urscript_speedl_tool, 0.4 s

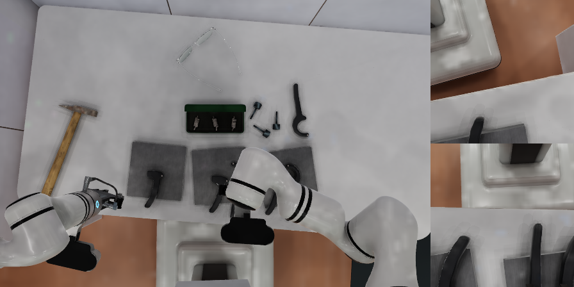R 52 796 -77, -1 99 -14, -100 0 7, 27. L -255 767 -82, 0 100 1, -96 0 27, 28. Camera 868, 0 100 6, 100 0 0

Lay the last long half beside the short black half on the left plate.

speedl(in_tool([0.003, -0.003, -0.017, 0.00, 0.00, 0.00]), a=5) # right
rq_move(137) # right
speedl(in_tool([0.000, 0.000, 0.000, 0.00, 0.00, 0.00]), a=5) # left
rq_move(139) # left
